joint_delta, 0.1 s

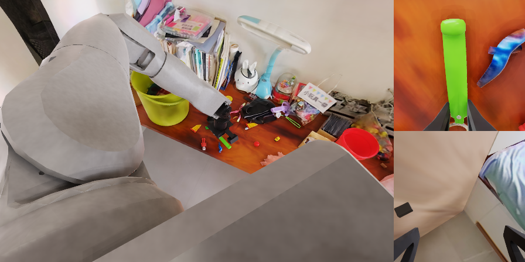R joints -6 -6 3 49 1 -1 -1, 601 -285 -113, 80 -6 -60, 2 -99 13, 89. L joints 40 71 -89 -88 7 20 37, 385 456 13, 1 -6 -100, -99 -13 0, 18. Torso joints -154. Base. Head 63 59. Camera 77 82 856, 23 46 -86, 89 -46 -1

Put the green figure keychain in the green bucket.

L500507500494500499505494 B500500500
